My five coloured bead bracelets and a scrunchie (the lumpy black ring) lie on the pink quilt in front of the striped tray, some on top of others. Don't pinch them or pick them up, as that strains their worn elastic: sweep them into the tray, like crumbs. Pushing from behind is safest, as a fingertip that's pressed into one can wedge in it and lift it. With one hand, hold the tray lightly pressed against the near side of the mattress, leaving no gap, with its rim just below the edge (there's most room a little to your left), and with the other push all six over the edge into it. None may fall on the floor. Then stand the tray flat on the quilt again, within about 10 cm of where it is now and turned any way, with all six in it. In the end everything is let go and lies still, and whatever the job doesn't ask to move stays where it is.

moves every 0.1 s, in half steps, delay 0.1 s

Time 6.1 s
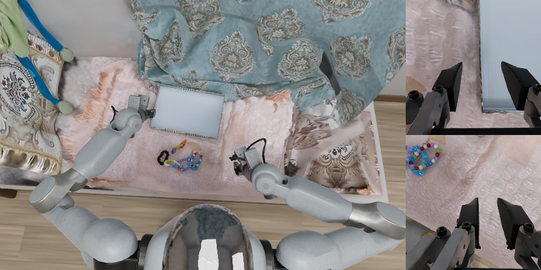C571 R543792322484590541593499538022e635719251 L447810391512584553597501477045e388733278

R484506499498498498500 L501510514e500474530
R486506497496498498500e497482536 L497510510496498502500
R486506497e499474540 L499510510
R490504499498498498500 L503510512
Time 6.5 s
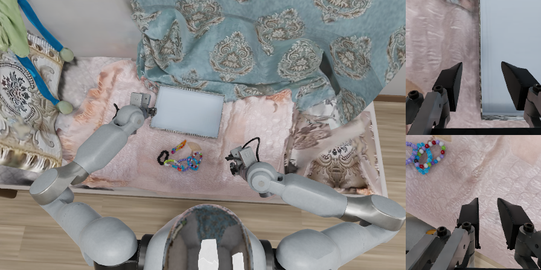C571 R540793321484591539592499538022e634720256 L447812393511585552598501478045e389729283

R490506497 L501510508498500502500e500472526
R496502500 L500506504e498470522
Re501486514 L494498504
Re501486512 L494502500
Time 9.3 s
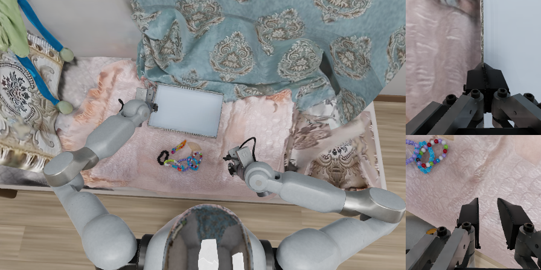C571 R538794321485591538592499539022e634717261 L448822403510586550598501479002e397727295

L508450497
L506476496
L506492498
L504496500
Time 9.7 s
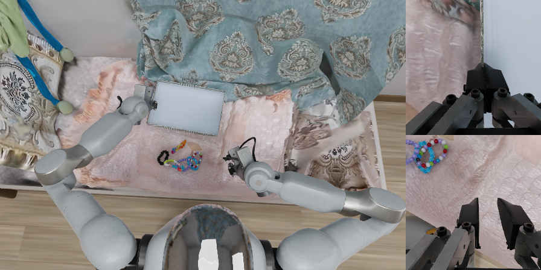C571 R538794321485591538592499539022e634717261 L449815402510586550598501478002e394721295

L502496500
L502496502
L502496502
L502496502
L502496502
L502496502
L502496502
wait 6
L496500472
L492500442
Re503476520 L494506424500498500498
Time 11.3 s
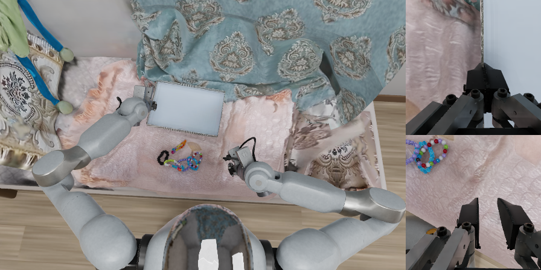C571 R538794321485591538592499539022e634716261 L448814399510586551598501479002e392720293

Re504468524 L502504422
L504500421500500498498e463478465
L502500450e477478482
L502502450500500500498
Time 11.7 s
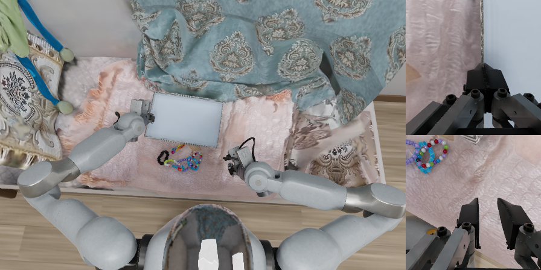C571 R538794321485591538592499539022e634712264 L446814385509586551598501481002e384718285

Re501474520 L497500438
Re502468524 L494506418498498500498
L502506444
L502504448
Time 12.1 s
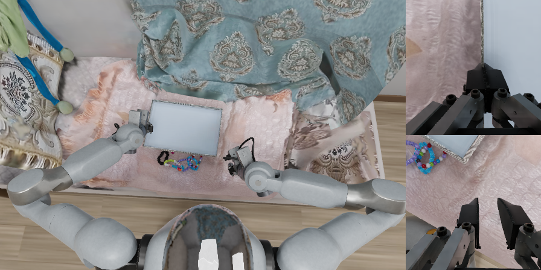C571 R538794321485591538592499539022e634709266 L445814374508585551598501482002e379715279

L495502436500498500498
Re499480516 L494508418
Re497474520 L504506444
L500504446500498500498
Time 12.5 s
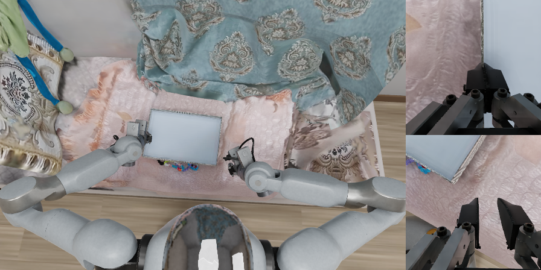C571 R538794321484591538592500539022e634707268 L444814362508585552599501483002e375712273

L493502436
L496506416
Re497484514 L502504444498500498498
Re497478516 L500502446
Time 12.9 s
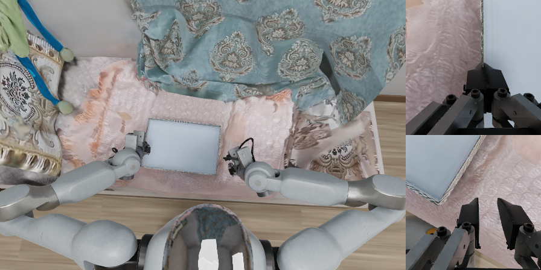C571 R538794321485591538592499539022e634705269 L442814351507585552599501485002e372709267

L493502436500498500498
L492508418498498500498
L502506444e492496473
L498504444498498500498e492494473
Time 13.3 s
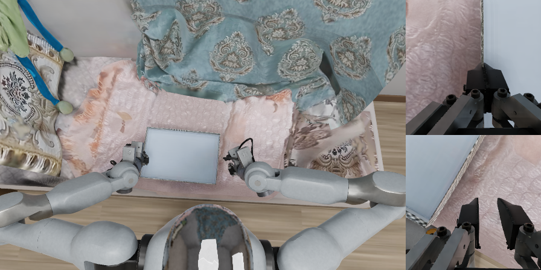C571 R538794321485591538592499539022e634702271 L441814339507585552599500487002e370706261

Re497482514 L493500436
Re497480516 L494504420500498500498
L500504444
R485504511498500500513 L500506442
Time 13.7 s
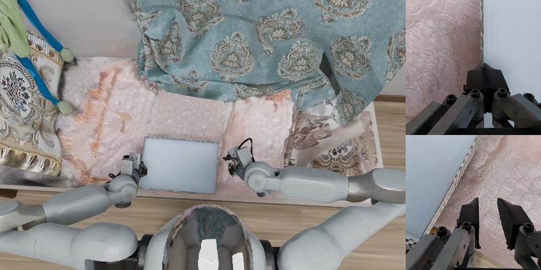C571 R538794321485591538592499539022e633700273 L439814328506585553599501489002e368703256

R470506524496502500513 L495502436500498500498
R465504537498504500510 L494508414498496498498
R480500528 L500504444
R470504532498506500500 L496508444502500500498
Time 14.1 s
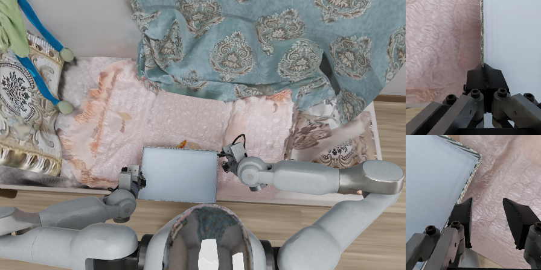C571 R532795324484592536592501538035e628702280 L438814316505584554600500490002e367700252

R455508541496508500500e452508560 L495508438506500500498
R442506552498506502500e443510564 L494516412502500500498
R467504539498504500500 L496510442
R467506539498506500500 L496514442504500500498
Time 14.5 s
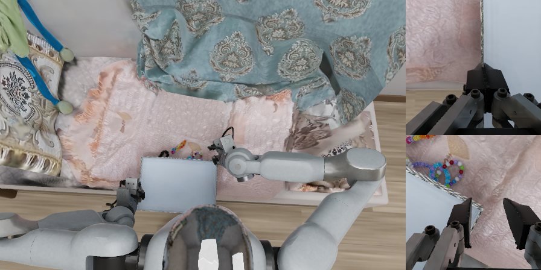C571 R523796330485593533594503535035e620704290 L437815305505582557600500490002e366698250

R455506545496508500500 L495512438510500499498
R442508550496508500500 L494524412506500500498
R463506539498506500500 L496516440
R465506537498506500500 L496520440504500500498
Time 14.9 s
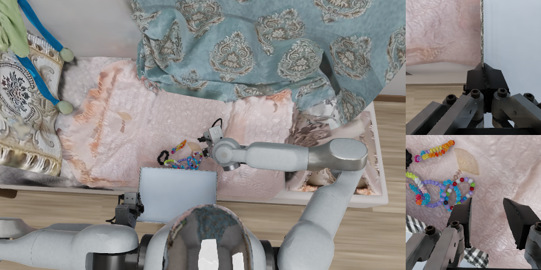C571 R514798338486594531595504531035e610706298 L437817294506578563600500490002e366700249

R455508541496508500500 L495518438510500499498
R442508550496508502500 L492528416506500500498e506538477
R465506539498506502500 L492520442e504524478
R465508537496506500500 L491530455502500502498
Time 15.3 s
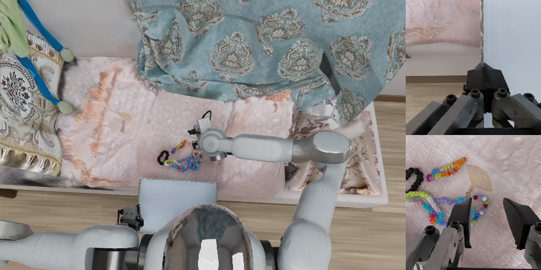C571 R504799345486595529596506527035e600708304 L436820282507573567600500490002e367706247

R453510540494506500500 L495536462
R441508548496506502500 L494546446502500500498
R467506537496506500500 L493532462
R466514535496506500500 L494536468496500502498
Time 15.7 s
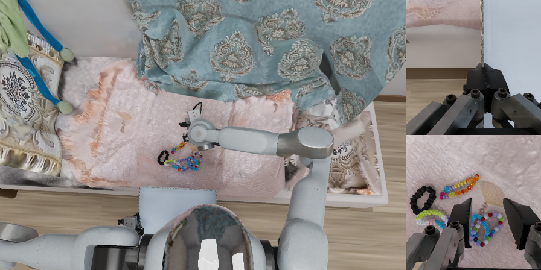C571 R495801352486596526597508523035e589710309 L435826275507571570600500491002e369713245

R457522541496506500500 L496542474494500502498e507520481
R445526542496506502500 L498550470492500501498e506522477
R466518531498506500500 L495534480
R476532526 L497526490492502501498
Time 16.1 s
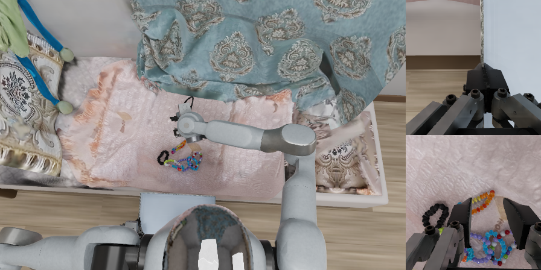C571 R486805359486596524598509520035e578713311 L435834270506574567600500491002e370717242

R474546526498504500500 L500526496486502501498
R475552520 L500524502488500503498
R483544519 L502518502492500501498
R489536513 L506518498492500499498
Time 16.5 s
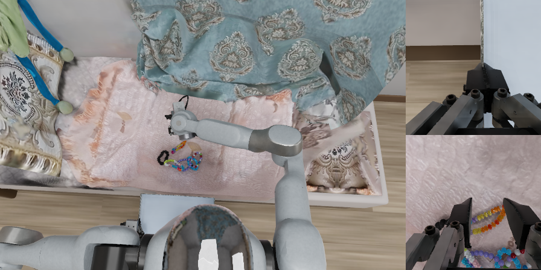C571 R480812363486596524598510518035e570716312 L434839270505579561600501491002e370717243

R493532509 L502518500490500501498e499498490
R496528506 L500516502492500501498e499498490
R496522504 L500512498494500500498
R498518504 L500510494494502500498
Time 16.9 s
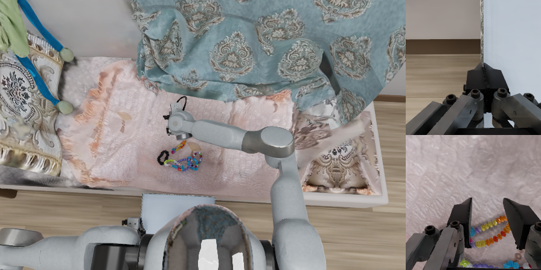C571 R477818365486596524598509517035e565718311 L435843270505583556600500491002e370717242

R498518502 L500510500494502500498
R500512502 L500506500
R502506500 L500506506498500500498
L502508506496500500498
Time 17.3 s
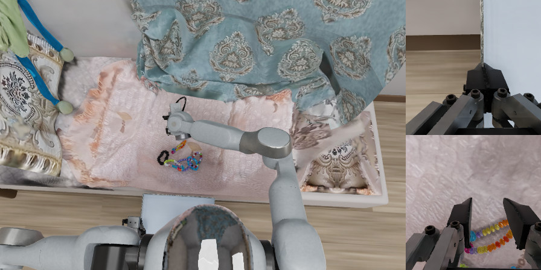C571 R477820366487596524598509517035e564719311 L434844270505585553600500491002e370717243

L503506508
L502504504
L502502498
hold
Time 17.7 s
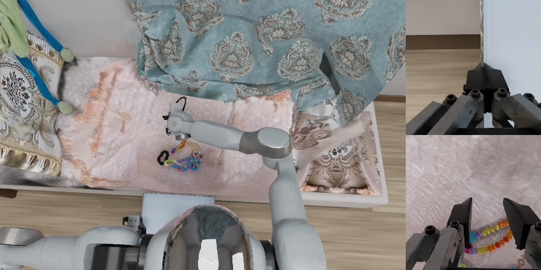C571 R477820366487596524598509517035e563720311 L435845272505585552600500491002e370717243

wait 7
R500526500 L500502500498498500498
R500550500 L500502504
R502558496 L503498510
R502550498 L503496512
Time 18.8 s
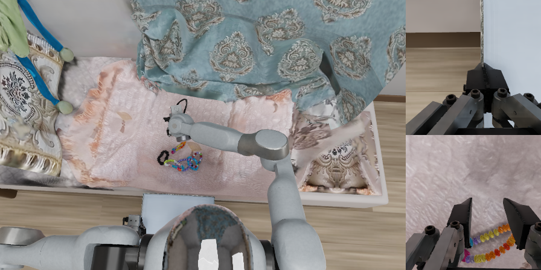C571 R477826366487596524598509518035e562723310 L434846271504586551600500491002e370717243

R501534492 L503498508
R497522480e501530482 L502498506
R501504464498500498500 L500498504
R508500443 L500498504
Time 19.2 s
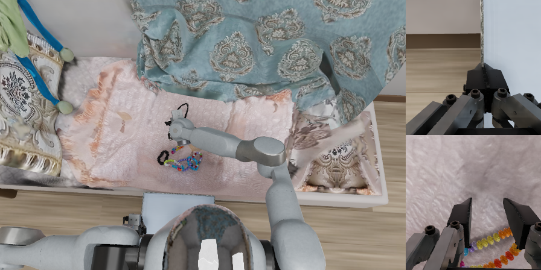C571 R478833363488596524598508518035e562729306 L435846272504586551600500491002e370717243

R503498430497500492500 L500498504
R504500423499500486500 L500498504
R494500446499498492500 L500498504
R492500444498498496500 L500498504
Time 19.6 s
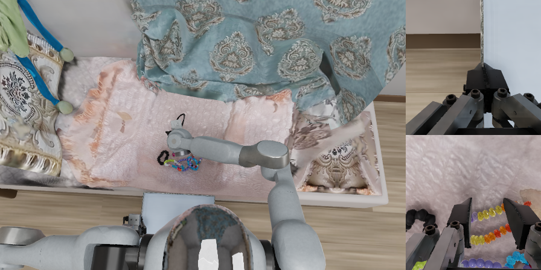C571 R481833351495597523599501517035e565732304 L435845272505586551600500491002e370717243

R501500438500502496500
R496502446
R492500444496502500500
R495498438496508500500
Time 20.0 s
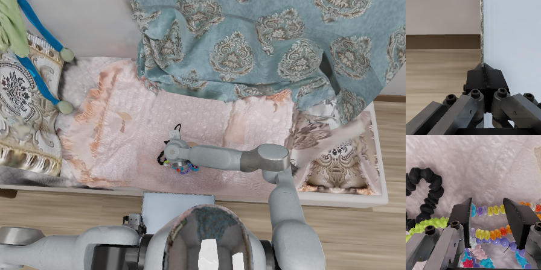C571 R481833341498597522599499516035e566735302 L435845272505586551600500491002e370717243

R490500447e504528478
R490498447498504500500e502530476
R493496436498508500500
R488498449496504502500
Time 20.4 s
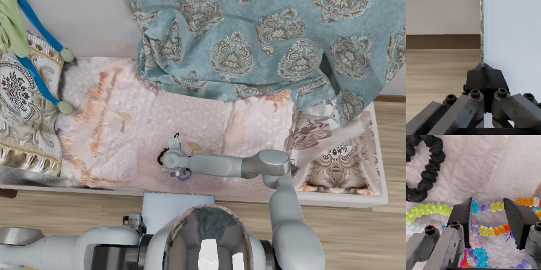C571 R480833330500598521599498511035e567739298 L435845272505586551600500491002e370717243

R490498449496504502500
R495498438498508500500
R492498446
R492502446496504500500
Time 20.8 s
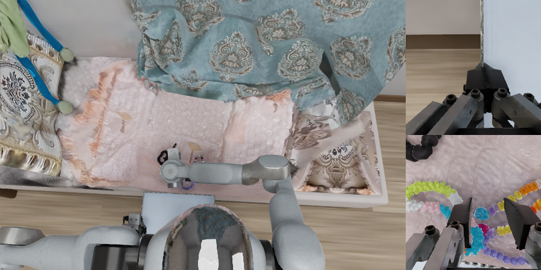C571 R479833319500598519600499506035e567742295 L435845272505586551600500491002e370717243

R496504440496508500500
R492504446
R492506446498504500500e492504497
R493508438498508500500e489508493
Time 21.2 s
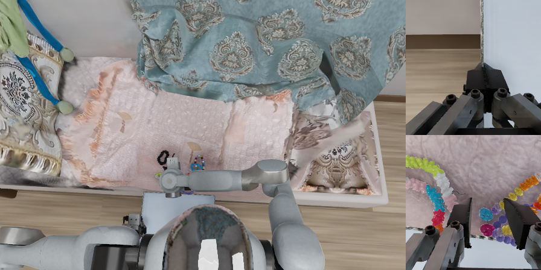C571 R479834309501599517600499502035e567746292 L435845272505586551600500491002e370717243

R491510428496506500500
R491510426496506500500
R492510422496508500500
R492512420496506500500
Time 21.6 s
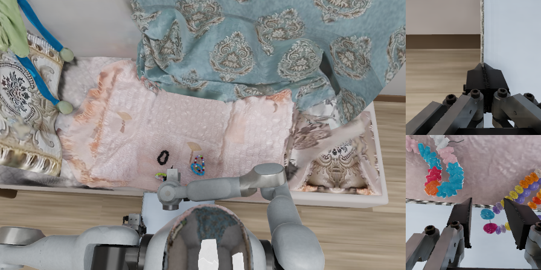C571 R478836297502599516600499496035e565748290 L435845272505586551600500491003e370717243

R492476448498504500500
R494442470
R489440487498502504500e496474530
R487442509500500504500e497462540
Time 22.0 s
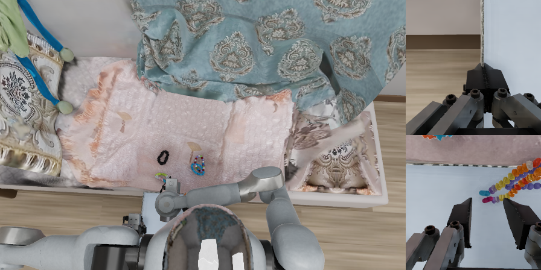C571 R478831287503599513600498492035e564749289 L435845272505586551600500491003e370717243

R490438533506496502500
R488438533506494504500
R485462547508492505491
R481484566510488505491e499456538
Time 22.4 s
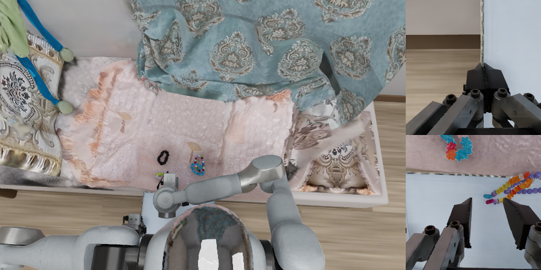C571 R476821292501599516600500495034e564741297 L435845272505586551600500491003e370717243

R482494578512488505494e501456536
R492496553508492503500
R491500547508494503500
R486500561510490503500
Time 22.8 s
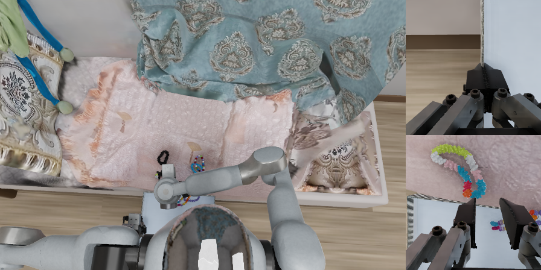C571 R473819304495597522600504503027e564735302 L435845272505586551600500491003e370717243

R484500575512488503500e501474518
R490500551508494503500
R490500551508494503500
R484500561508488503500
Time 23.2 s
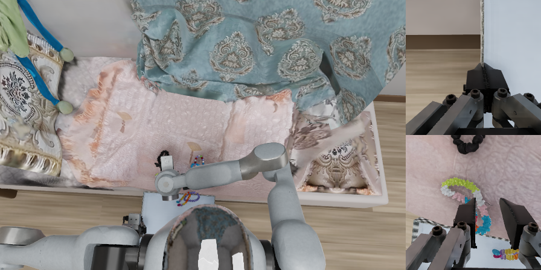C571 R470819315491595528599507510027e565732304 L435845272505586551600500491003e370717243

R488500577512488503500
R494500553508494503500e506502498
R494502549508494503500e508510493
R482502559508490505500
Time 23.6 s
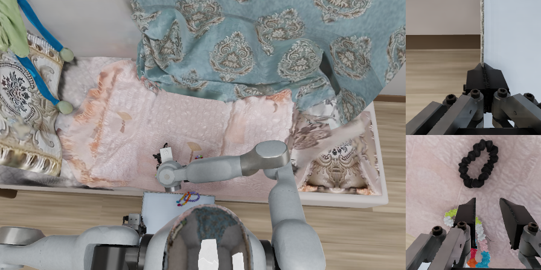C571 R467820327486593534598508518027e565730305 L435845272505586551600500491003e370717243

R483500573510490505500
R492498555508494503500e502508494
R490498549508494503500e501514490
R484502549506492506500
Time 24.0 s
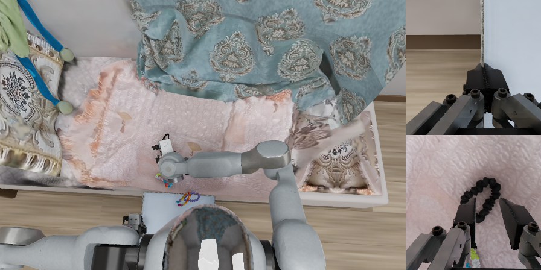C571 R464820339481590539596510525027e566730305 L435845272505586551600500491003e370717243

R488500555508494503500
R491498547508494501500
R490498529504494502500e499512492
R494498525504496502500e501518488
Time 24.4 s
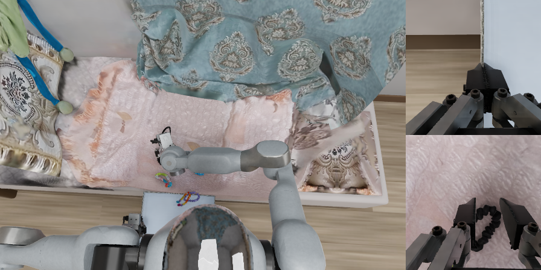C571 R462820348477588542594510531027e566731305 L435845272505586551600500491003e370717243

R493500521
R495500520502498502500
R493498519
R493496517504498502500
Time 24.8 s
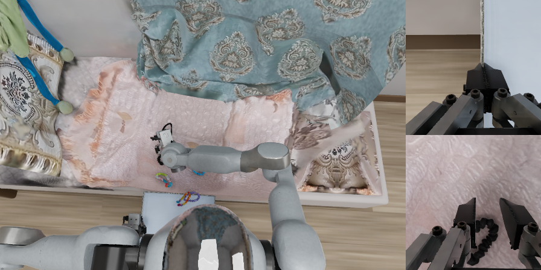C571 R462821352475587543594511533027e566733303 L435845272505586551600500491003e370717243

R493496517e500510494
R493498515502496502500e499512492
R493498511
R498498506
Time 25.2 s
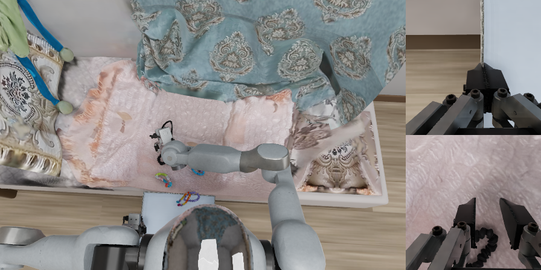C571 R460821355473586544593511535027e565734303 L435845272505586551600500491003e370717243

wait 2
R498498500
R498498500
R498498500
hold
R500522500500506500500
R502548500500512500500
R504558496500512500500
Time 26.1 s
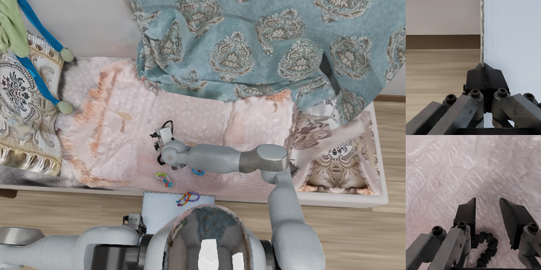C571 R460823356474585545594512532027e564735302 L435845272505586551600500491002e370717243

R506554498500512500500e482538469
R505538492500506498500e490532473
R503524482
R501508464496500498500
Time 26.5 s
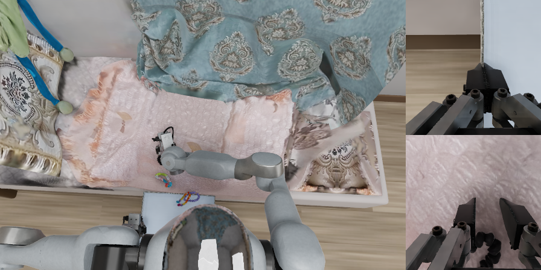C571 R461832355477585547596511527027e562741297 L435845272505586551600500491002e370717243

R500502446494500498500
R499500430492498497500
R500500424492498495500e506528471
R498502450494498496500e502526474
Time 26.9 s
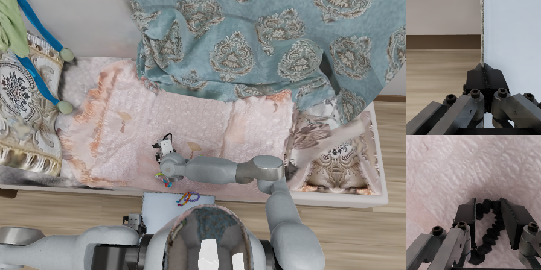C571 R462832344479588543596510526027e563744295 L435845272505586551600500491002e370717243

R496502448492502499500
R504498442494504494500
R496500450
R496502450494500498500
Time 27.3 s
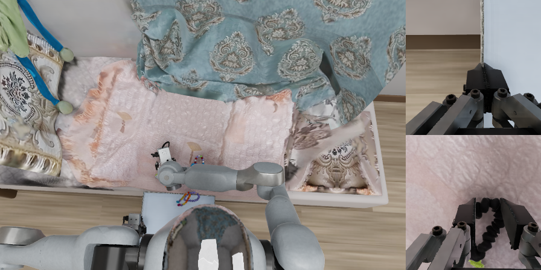C571 R462833334482590539597508525027e563748290 L435845272505586551600500491002e370717243

R501502438492504497500e498528468
R498502450494502498500e498524470
R496502448492502501500
R504502442492504499500
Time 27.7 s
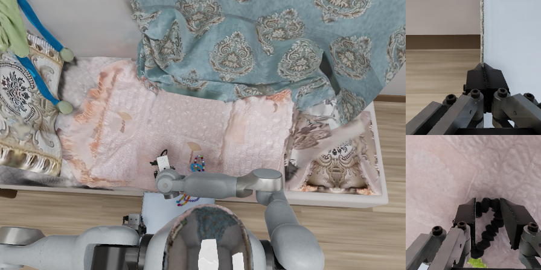C571 R462833324484592536597508523027e563752286 L435845272505586551600500491002e370717243

R500502452494504498500
R500502450494502498500
R501502438492504497500
R498502448494502498500
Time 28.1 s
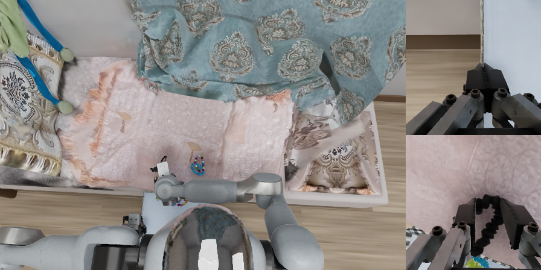C571 R464833314487594532598507519027e563754282 L435845272505586551600500491002e370717243

R496506446494502498500e496518472
R501510436492504499500
R497510426490504499500
R499500432490504499500
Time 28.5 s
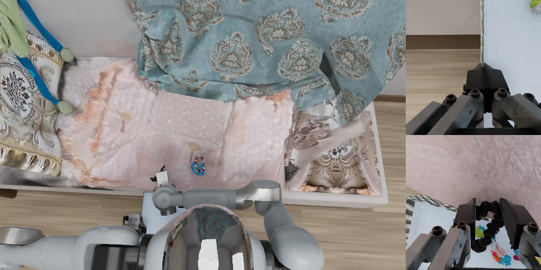C571 R464835302489596527598507516027e562758277 L435845272505586551600500491002e370717243

R501494426490504497500
R498494448494502498500
R497456482
R502418506
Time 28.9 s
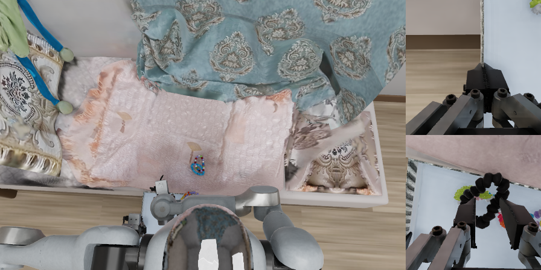C571 R464833291491597522599506513027e561759274 L435845272505586551600500491002e370717243

R510420533502504502505
R524446548502508502505
R536468553504508498500e524444576
R538484551502508496500e524454556
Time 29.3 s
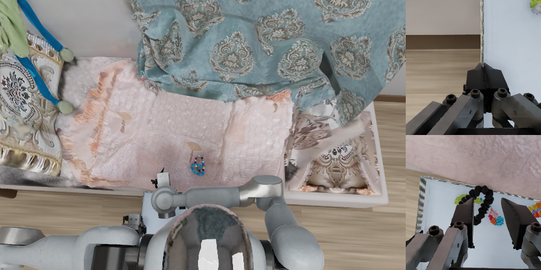C571 R468821297492597522599507509031e564754282 L435845272505586551600500491002e370717243

R542494557502510496500
R549502561502514496500
R529500538502508498500
R529500538500508500500e520464533
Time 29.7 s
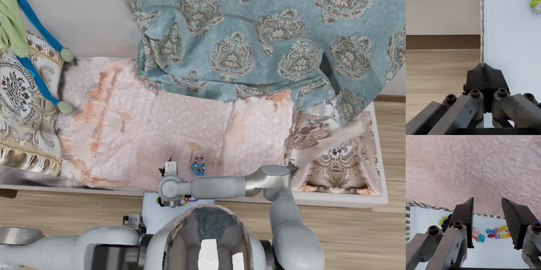C571 R476819307496597524600504502032e569748289 L435845272505586551600500491002e370717243

R538500547500510500500e527456540
R553500568504512496500
R531504536502508496500
R529502538500508498500
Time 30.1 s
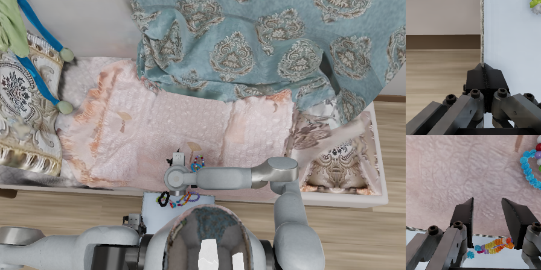C571 R483819316498597524600504495032e574742294 L435845272505586551600500491002e370717243

R538500549500510498500e520464527
R551500564502514496500e526454532
R533500542504508496500
R533504536500508498500
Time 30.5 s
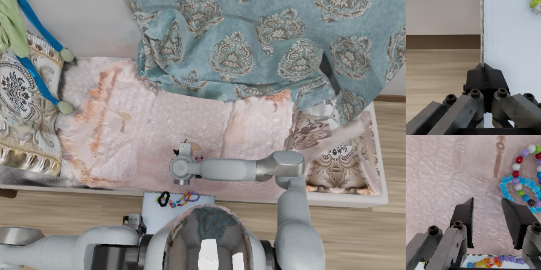C571 R489819325501597524599502488032e578737298 L435845272505586551600500491002e370717243

R539504545500510498500e517470517
R553500566502514496500e520462521
R531498542502508496500
R531502534500508498500
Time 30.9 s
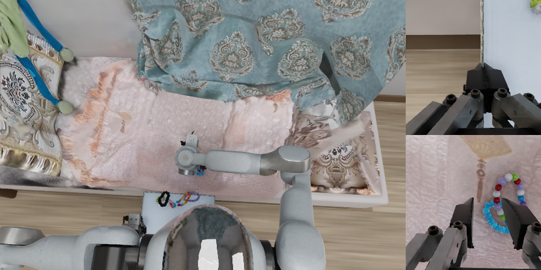C571 R496820334503597524598501481032e581732300 L435845272505586551600500491002e370717243

R531502536500508498500
R537500545502510498500e511470517
R527500536500506498500e505468520
R524500528502504496500
